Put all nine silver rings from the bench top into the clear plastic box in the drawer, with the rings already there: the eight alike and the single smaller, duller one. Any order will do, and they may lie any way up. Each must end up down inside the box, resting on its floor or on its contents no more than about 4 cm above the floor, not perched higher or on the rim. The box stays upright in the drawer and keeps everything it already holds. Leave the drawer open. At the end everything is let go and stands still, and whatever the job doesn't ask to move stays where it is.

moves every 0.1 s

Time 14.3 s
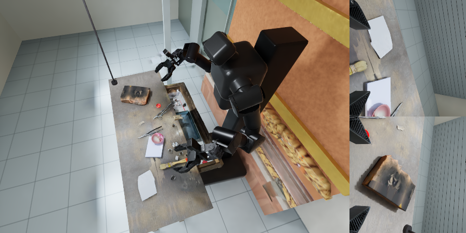C555 R463733500428557461452500588103e584723516 L493731338417556504507504600103e608725371

L501504495499503497460
L503509491498506495460
L505516483495512490460
L506521480493518485461
L507522477491520482476e498467425
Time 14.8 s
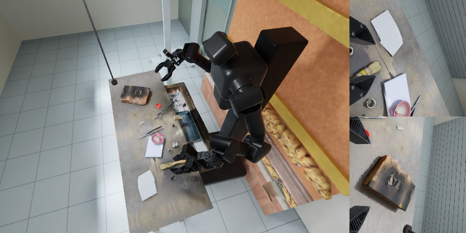C555 R463733500428557461452500588103e584723516 L495738333430570516529507595053e608719354

L505520479491520482486
L505521483491521482495
L505522484492521482500
L505524484492521482500
L505525483492521482500
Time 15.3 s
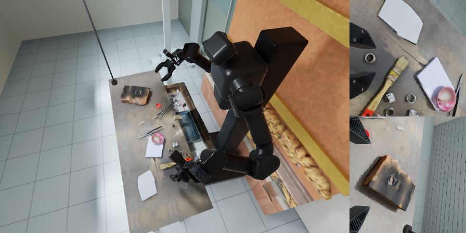C555 R463733500428557461452500588103e584723516 L498750326464589526564503577044e602702327

L503521486493515487500
L501516488495509492500
L501508495498504496500
L500502497
hold
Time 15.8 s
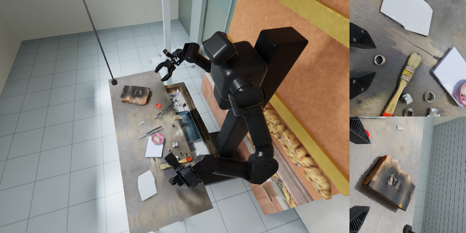C555 R463733500428557461452500588103e584723516 L498755322476594525573500569044e596695320

hold
hold
L498506503
L496512505
L494520507
L492525508
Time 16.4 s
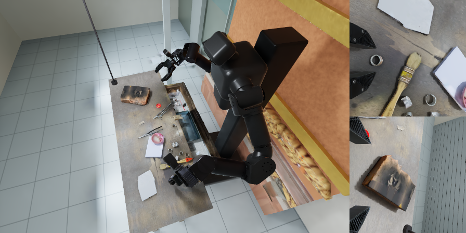C555 R463733500428557461452500588103e584723516 L497761324477594524573500569044e594697321

L494524508
L495519506
L497513503
L498509502
L499504501
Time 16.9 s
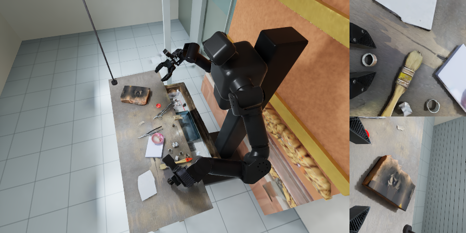C555 R463733500428557461452500588103e584723516 L495769326477594525573500569044e593700323

hold
hold
hold
L499500500500501500464
L499500500500501500464
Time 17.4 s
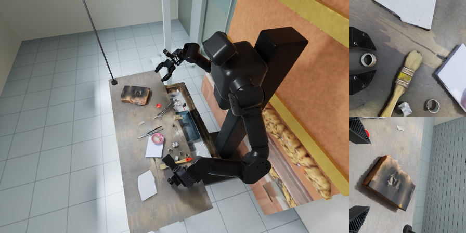C555 R463733500428557461452500588103e584723516 L495769326477594525573500568030e592700323

L500500500500500500473
L500500500500500500483
L500500500500500500483
L500500500500500500483
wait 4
L500493501
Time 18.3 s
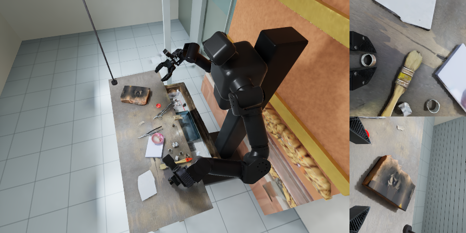C555 R463733500428557461452500588103e584723516 L495769326477594525573500568025e592700323

L500485503
L499471513500502502490
L498461523500504503490
L497461540499510506490
L496465552498514510490
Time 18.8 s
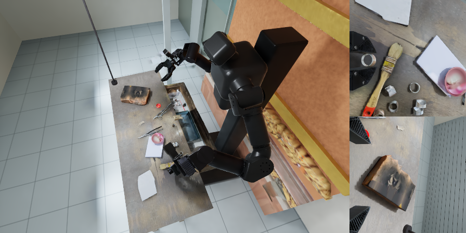C555 R463733500428557461452500588103e584723516 L494753338473593526579505561025e593698322

L497476562498517512490
L498484566498519512490
L499491570499522513490
L498494570499523514490
L500497570499523515490
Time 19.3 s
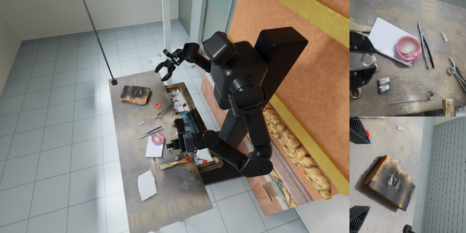C555 R463733500428557461452500588103e584723516 L491746371461586534591529529025e596701324

L500498570499524515490
L502500569498525515490
L501500569498525516490
L502500570498525515490
L502501569498524515490
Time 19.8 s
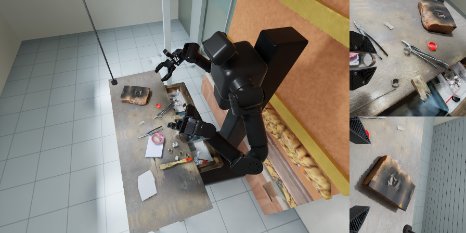C555 R463733500428557461452500588103e584723516 L492746406457576549583555488025e591705328

L501501568499523515490
L503502568499522514490
L503502568499520513490
L505502570499519512490
L506502564499516510490
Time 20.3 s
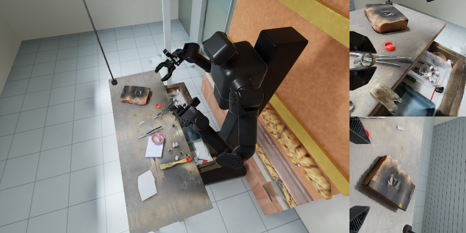C555 R463733500428557461452500588103e584723516 L494748439460568561558571459025e581715338

L506502558500513508490
L505502543500508505490
L504502530501505503490
L502501515501503502490
L501500505
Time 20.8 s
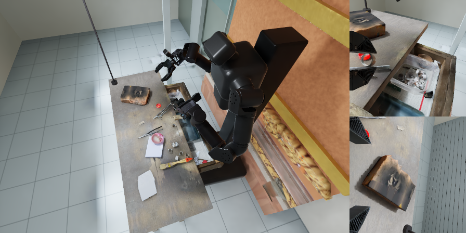C555 R463733500428557461452500588103e584723516 L496749454462565566547575454025e575720347

hold
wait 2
L504501506499501499490
L507503512
L512509526499504499490
L516516536497506497490
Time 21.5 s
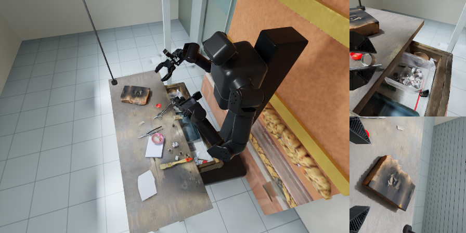C555 R463733500428557461452500588103e584723516 L499752461465567565547573450025e573722352

L517526546496510496490
L515531552495512495490
L511539550494512495490
L508538550495512496490
L505539543496509497490
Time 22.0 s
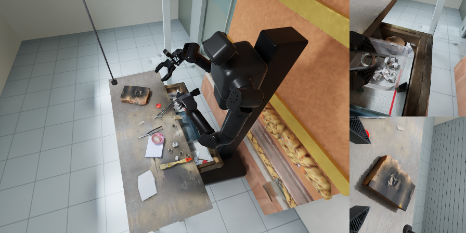C555 R463733500428557461452500588103e584723516 L506771485484575564541564435025e561726370

L503537539497507497490
L502535531498504498490e480496527
L500530527e485495522
L499525519
L499521515
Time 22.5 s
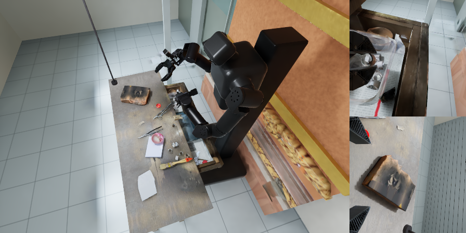C555 R463733500428557461452500588103e584723516 L506786498488577563539562432025e554724382

L499515509
L500510506
L499504503
Le494497498
Le495498497
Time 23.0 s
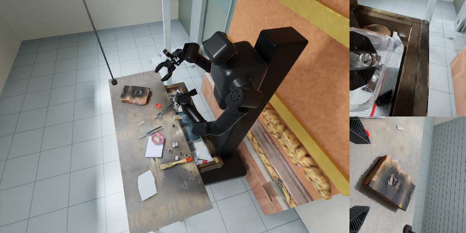C555 R463733500428557461452500588103e584723516 L506789501489577563539562432025e552723385

L499501498
hold
hold
hold
hold
L500500500500500500515
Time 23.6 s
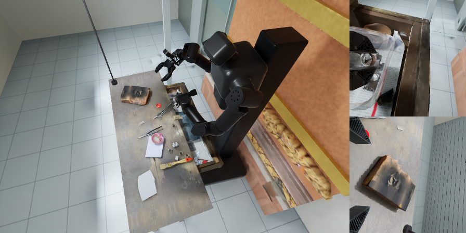C555 R463733500428557461452500588103e584723516 L506790500488577563539562432025e552723385

L500500500500500500515
L500500500500500500512
L500500500500500500505
hold
hold
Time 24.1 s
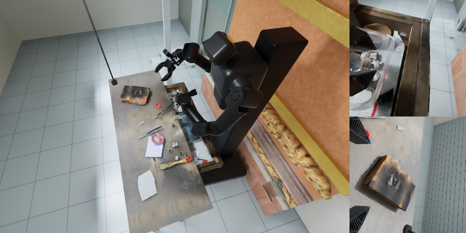C555 R463733500428557461452500588103e584723516 L506790500488577563539562432038e552723384

hold
L501493497
L502486494
L503472485
L505462477
L501455466
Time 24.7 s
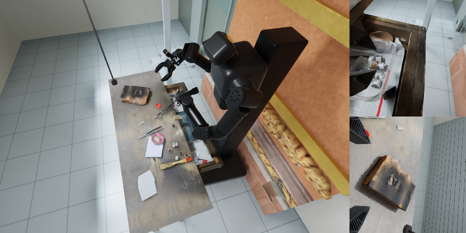C555 R463733500428557461452500588103e584723516 L508777493489577563539561431038e553723376

L498453457e501493455
L487461447e497488452
L480469441
L475479436495500501500
L475484435491501501500
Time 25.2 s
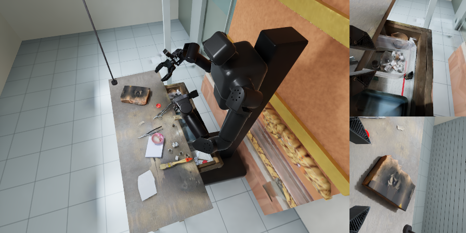C555 R463733500428557461452500588103e584723516 L503761466491579560539559429038e553717354

L477487434489502501500
L480489432489502501500
L486492430488503501500
L490494429486503500500
L496495430485503500500
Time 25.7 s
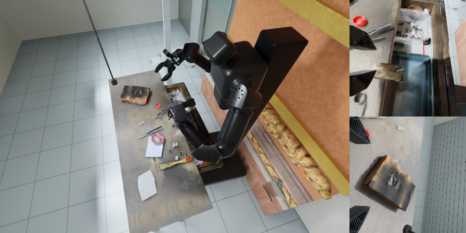C555 R463733500428557461452500588103e584723516 L498757433495590542534541416038e551705338

L500495431485503501500
L506497431485504500500e513480473
L508497431486504500500e515480475
L511498432487503500500
L513500431486503499500
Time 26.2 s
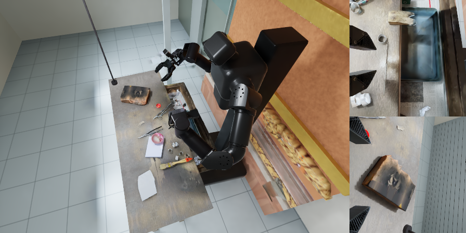C555 R463733500428557461452500588103e584723516 L503756399499598519527519406038e558694324

L513501431487503499500
L512501432488503500500
L510501437490502500500
L508502443492501500500
L503502458494500500500
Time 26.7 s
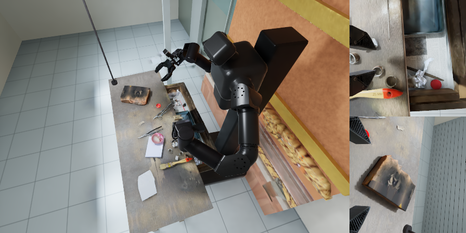C555 R463733500428557461452500588103e584723516 L509757369500600502522502403038e567683315

L501502471496499500500
L499501487
L499500493
L499500498
hold
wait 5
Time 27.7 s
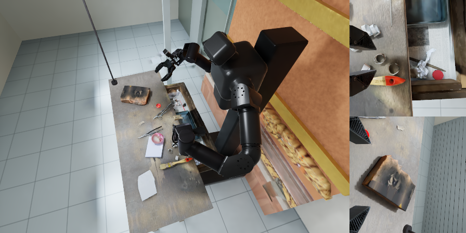C555 R463733500428557461452500588103e584723516 L509757364500600500523500403038e569681314

hold
L501506501500500500505
L502512502500500500505
L504521504
L505526504
L506524504
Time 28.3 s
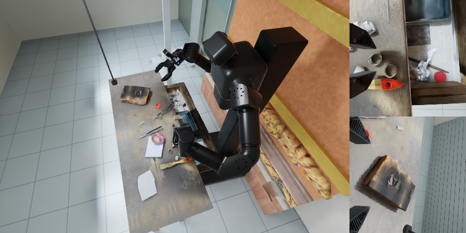C555 R463733500428557461452500588103e584723516 L509765364499600500523500403042e569684315

L504520503
L503514502
L503510501
L502505501
L502502501
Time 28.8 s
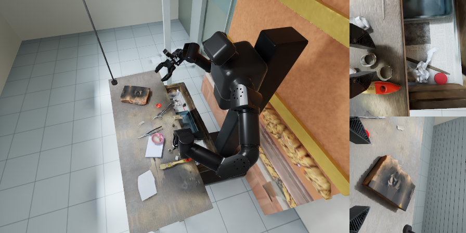C555 R463733500428557461452500588103e584723516 L509770365499600500523500403042e569686316

L502501501
L502501501
L501501501
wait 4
L500500500500500500465
L500500500500500500465
L500500500500500500474
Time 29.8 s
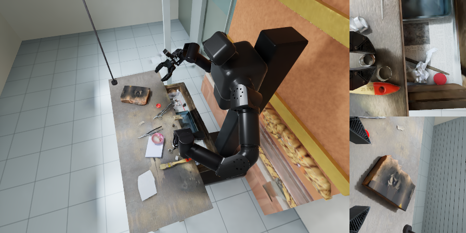C555 R463733500428557461452500588103e584723516 L510770365500600500523500403024e569686316

L500500500500500500484
L500500500500500500484
L500500500500500500484
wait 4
L500492501
L500483501
L497467510502500502490
L494455518504499503490
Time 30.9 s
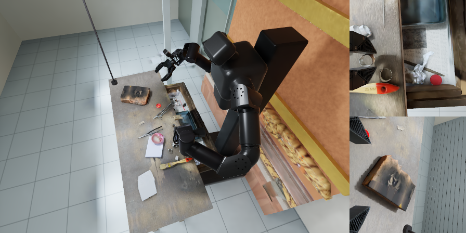C555 R463733500428557461452500588103e584723516 L510761368500600502523502403025e569684315

L490457538508498505490
L488464552510497506490
L489475564512498507490
L489482568513498508490
L491489571515498507490
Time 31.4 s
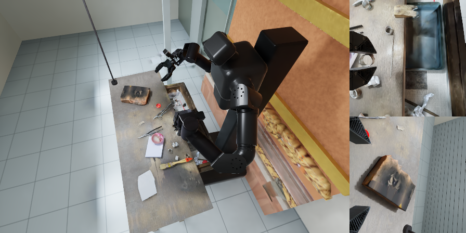C555 R463733500428557461452500588103e584723516 L504748396488597521528523407024e565688319

L492492572516498507490
L494496572517497507490
L497499573517497507490e500539528
L500502572517497506490e503542533
L501501575518497506490
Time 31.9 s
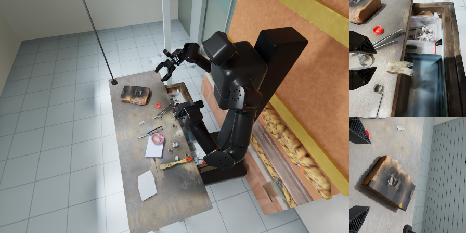C555 R463733500428557461452500588103e584723516 L499746431472584546528553420024e563705331

L504504573516497506490
L507506574516498505490
L508510573515498504490
L509513570513497504490
L509520569511498503490
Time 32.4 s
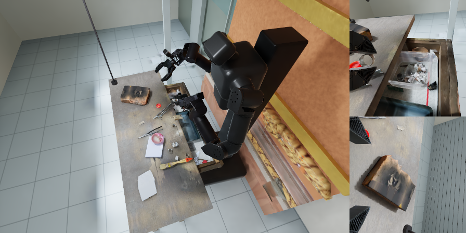C555 R463733500428557461452500588103e584723516 L499750466460567563524574437024e566720351

L509526568510499502490
L502536559505499501490
L498544554
L490548543
L486549535
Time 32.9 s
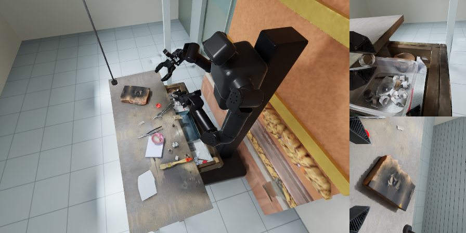C555 R463733500428557461452500588103e584723516 L498771493458561567523578442024e565727373

L483545525
L484539521
L485530515
L486525512
L489517508
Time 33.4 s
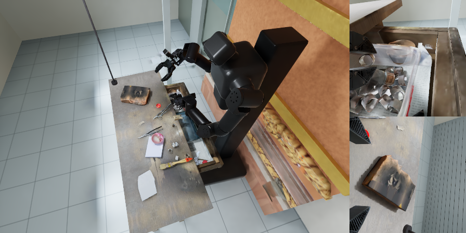C555 R463733500428557461452500588103e584723516 L490788501458562567523578442024e559726385

L493511506e487495508
L496504504e490496502
L497501501
L498499500
hold
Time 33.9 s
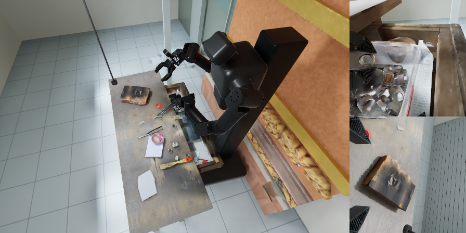C555 R463733500428557461452500588103e584723516 L489790503459562567523578442024e556725387

hold
hold
L499500500501500500515
L500500500501500500515
L500501499500500500513
L500500499500500500506
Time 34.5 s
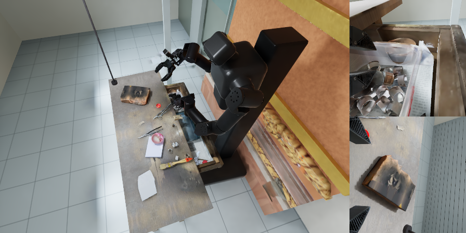C555 R463733500428557461452500588103e584723516 L489790503458561567523578442037e556725387

hold
hold
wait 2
L503493497
L507486494
L513472487
